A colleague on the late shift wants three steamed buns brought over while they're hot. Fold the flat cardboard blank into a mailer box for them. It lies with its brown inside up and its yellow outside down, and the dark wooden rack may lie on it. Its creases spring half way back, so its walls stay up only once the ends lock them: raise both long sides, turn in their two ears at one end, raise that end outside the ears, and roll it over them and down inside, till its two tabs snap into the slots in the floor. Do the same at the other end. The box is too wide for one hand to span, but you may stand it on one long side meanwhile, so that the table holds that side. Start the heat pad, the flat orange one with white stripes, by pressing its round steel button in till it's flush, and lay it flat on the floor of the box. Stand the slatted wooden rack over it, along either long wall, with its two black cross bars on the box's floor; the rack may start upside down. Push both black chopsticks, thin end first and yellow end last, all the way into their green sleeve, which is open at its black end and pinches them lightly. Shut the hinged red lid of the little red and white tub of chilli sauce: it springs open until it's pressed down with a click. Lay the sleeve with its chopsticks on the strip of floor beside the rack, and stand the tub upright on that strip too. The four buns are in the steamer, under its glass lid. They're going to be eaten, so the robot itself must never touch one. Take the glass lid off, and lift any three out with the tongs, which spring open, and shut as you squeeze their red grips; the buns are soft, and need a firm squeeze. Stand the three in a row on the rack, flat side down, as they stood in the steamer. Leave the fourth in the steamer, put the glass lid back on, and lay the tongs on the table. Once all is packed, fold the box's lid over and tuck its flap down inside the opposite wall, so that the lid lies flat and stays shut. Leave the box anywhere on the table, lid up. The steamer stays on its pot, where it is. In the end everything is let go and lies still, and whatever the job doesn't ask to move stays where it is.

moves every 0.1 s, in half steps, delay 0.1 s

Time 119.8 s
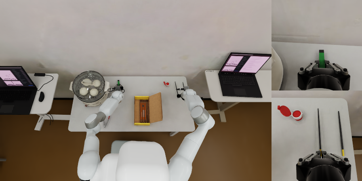C565 R606847398500592538600498505005e597714304 L450850433491562578599502510018e421765305

R472432477503480501496 L539480458501504497490
R486456488501490502496 L509492474
R484454490501488502496 L509490476
R477444480500482500496 L509486468
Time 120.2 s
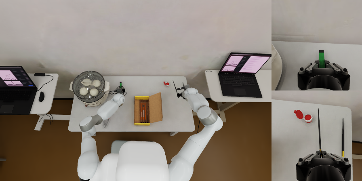C565 R601836395495592539599499517005e601703299 L456845426493562578600501508018e412767301

R472430479502480499496 L511486461
R484454490503488501496 L511492474
R484454488503488501496 L511492474
R479446479500482500496e502448480 L506488467
